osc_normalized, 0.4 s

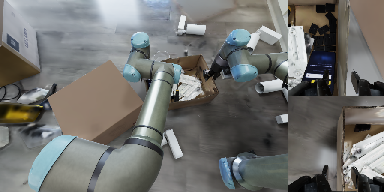R 501 -311 122, 0 0 -100, 15 99 0, 46. L 631 50 129, 0 0 -100, 15 99 0, 46. Camera 215 137 862, 39 -5 -92, -31 -95 -8

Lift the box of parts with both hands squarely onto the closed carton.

[0.003, 0.000, -0.019, 0.000, 0.000, 0.000, -0.04, 0.000, 0.000, -0.025, 0.000, 0.000, 0.000, -0.05]
